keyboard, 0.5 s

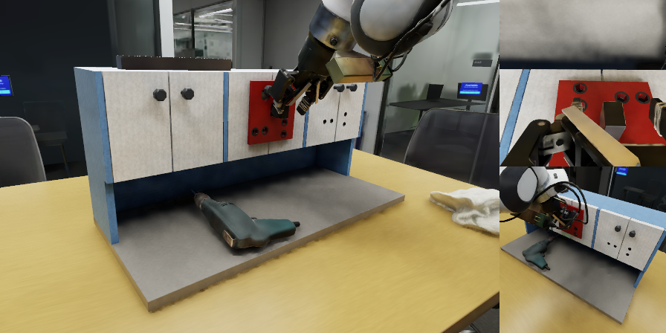R 85 102 686, -33 84 44, -80 0 -60, 69. Camera 360, 1 31 95, 100 -3 0

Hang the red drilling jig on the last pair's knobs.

> a8 f2 w11 x17
